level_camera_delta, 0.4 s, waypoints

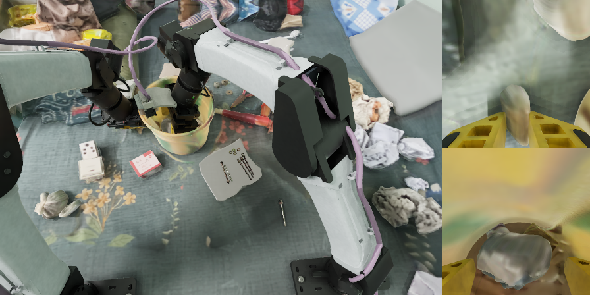R -101 490 315, -42 88 -20, -42 0 91, 71. L -200 537 337, 17 98 14, 98 -17 3, 16. Camera 552, 5 89 45, 100 -6 0

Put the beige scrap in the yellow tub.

R501459499505500504499 L501502500500500499498
